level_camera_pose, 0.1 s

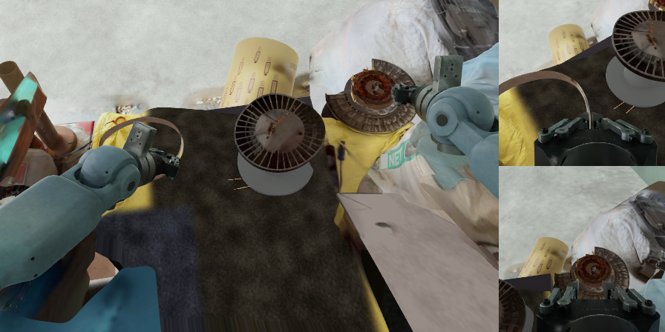R 336 819 626, 0 70 72, 100 0 -1, 35. L -166 941 515, 24 81 54, 89 3 -46, 6. Camera 1106, 0 88 47, 100 0 0
R584705406500570572600500499035 L458735379524581554589503454006

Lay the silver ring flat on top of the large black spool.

R584705406500570572600500499036 L466732380526581553588503452000
